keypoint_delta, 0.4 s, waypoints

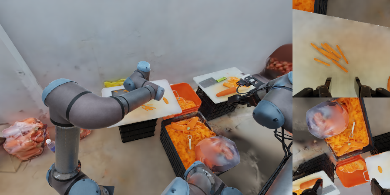R 456 540 465, -1 88 47, -100 -4 6, 88. L -2 826 735, -2 100 7, -91 1 -42, 46. Camera 1326, 3 74 67, 100 -3 0

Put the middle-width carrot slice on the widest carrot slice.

L685516540504500501496501497
